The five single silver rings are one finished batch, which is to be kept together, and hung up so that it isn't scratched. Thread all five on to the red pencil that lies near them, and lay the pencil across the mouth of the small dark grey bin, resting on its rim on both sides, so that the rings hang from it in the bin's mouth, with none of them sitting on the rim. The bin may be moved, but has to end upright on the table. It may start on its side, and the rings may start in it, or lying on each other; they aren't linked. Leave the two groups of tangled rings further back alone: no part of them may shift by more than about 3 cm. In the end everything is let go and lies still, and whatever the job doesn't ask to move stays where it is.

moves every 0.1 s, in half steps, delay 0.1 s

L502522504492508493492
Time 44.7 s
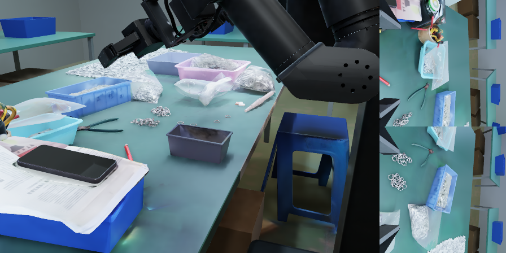C519 R498532548421559516520500598107e611526523 L460532444428557539547499588107e561527390

L504544507482516485492
L505568513471526477481
L507580517467534473485e371472423
L505586513462534473477
L503596505458536468484e327428417
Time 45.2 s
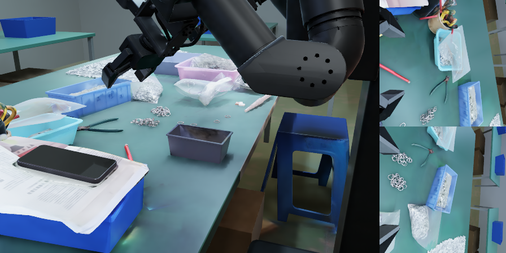C519 R498532548421559516520500598107e611526523 L463547448448576538565506576083e540523382

L503604501453540464477e320418446
L499602498454538466485e332422485
L497592504459536470478
L505586513461536471485
L503580510463532475479
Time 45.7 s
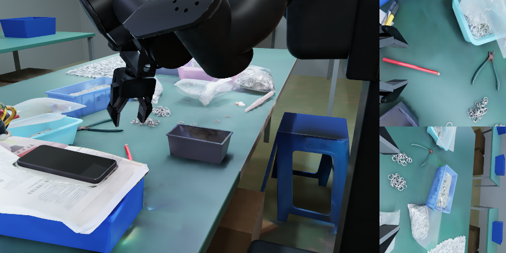C519 R498532548421559516520500598107e611526523 L465570450482596521586505551053e508509377

L499574507465530478486
L499554507475524484487
L497536504483516489493
L495516498491506496500
L497504499e484484509
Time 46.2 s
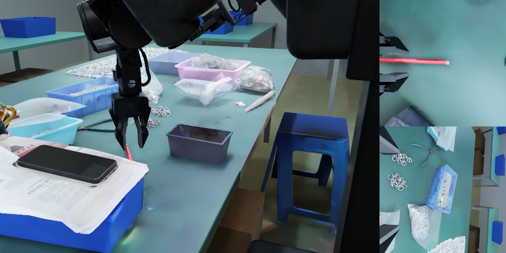C519 R498532548421559516520500598107e611526523 L466584452500600501595500531032e490501391

Le491486500
L494500494
hold
hold
hold
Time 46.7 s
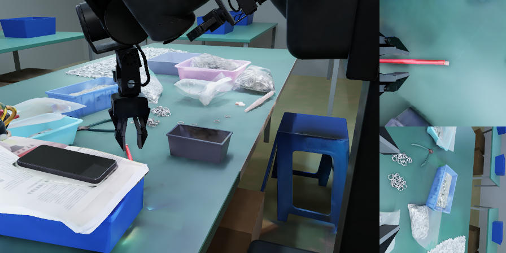C519 R498532548421559516520500598107e611526523 L466584452500600500595500531032e489499391

hold
L496504502500502500495
L493508504500502500495
L493510504
L494510506500502500495e481478508
L496512505e480474509
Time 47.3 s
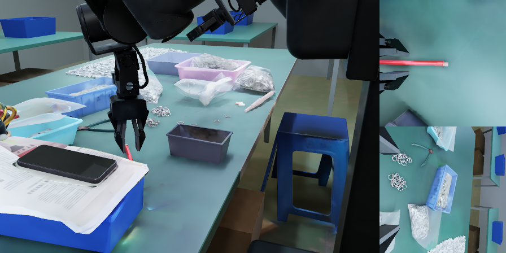C519 R498532548421559516520500598107e611526523 L466586453501600501595499530026e488498392

L489510497
L494510497
L498512501
L499512503
L501512502e488484507
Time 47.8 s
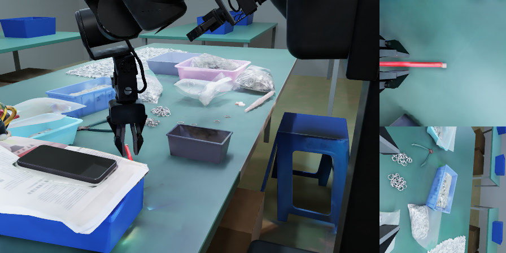C519 R498532548421559516520500598107e611526523 L464589453500600500595500530024e486495393

L503510501e487480505
L495506496
L496506497
L499506498
L500506500
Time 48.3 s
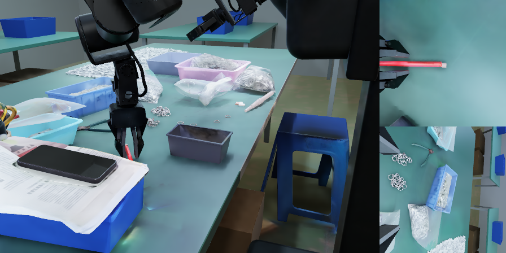C519 R498532548421559516520500598107e611526523 L464591453500600500595500530024e484493394

L501506502e492490507
L501506502e490488508
L497504499
L498504501
L499506503
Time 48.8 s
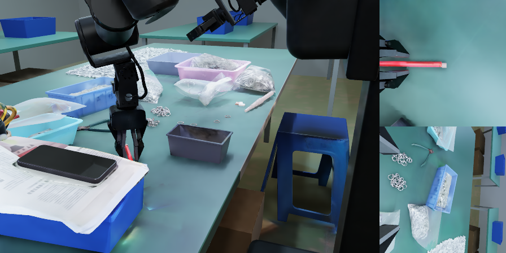C519 R498532548421559516520500598107e611526523 L464592453500600500595500530024e483492395

L499506503
L500506500
L501508502
L503506501
L500500500
